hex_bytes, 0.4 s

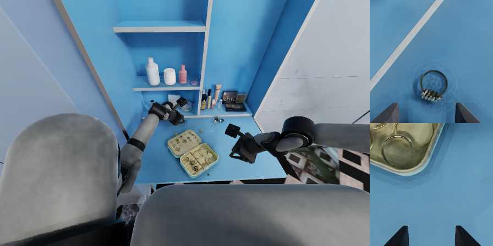R 202 474 287, -39 89 25, 54 0 84, 29. L -20 534 544, 52 75 40, 62 -1 -78, 33. Base. Camera 563, 0 72 70, 100 0 0

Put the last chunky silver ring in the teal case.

800800800800800800B0984980886D80782380FA00800800800
